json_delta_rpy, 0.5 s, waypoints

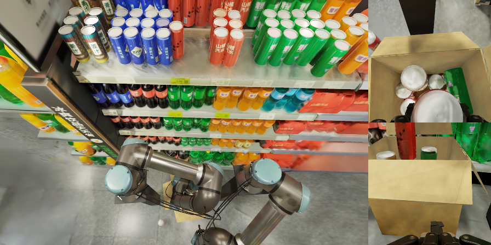R -245 -69 281, 83 10 -55, 12 -99 0, 1. L 30 38 380, 0 26 -97, 100 -2 0, 57. Camera -155 48 2001, 45 -3 -89, -6 -100 0

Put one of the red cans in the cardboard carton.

{"right": {"position": {"x": 0.0, "y": 0.2, "z": 0.0}, "grip": 0.00}, "left": {"position": {"x": 1.0, "y": 3.0, "z": -97.8}, "rotation": {"roll": 0.3, "pitch": 0.2, "yaw": 0.2}, "grip": 0.20}}
